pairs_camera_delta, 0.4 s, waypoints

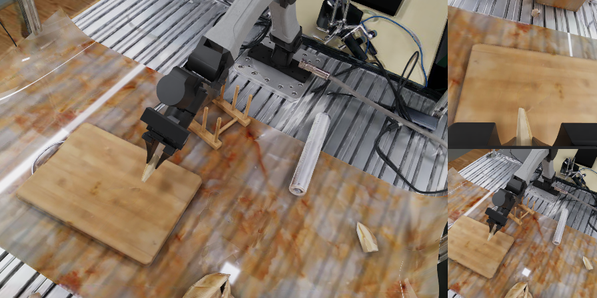R -152 28 865, -53 83 18, -85 -53 -1, 18. Camera 800, 13 -59 -80

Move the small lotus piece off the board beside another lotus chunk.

position x=+49 y=+72 z=-56 rotation rx=+1.0 ry=-3.8 rz=-5.5 grip=-6
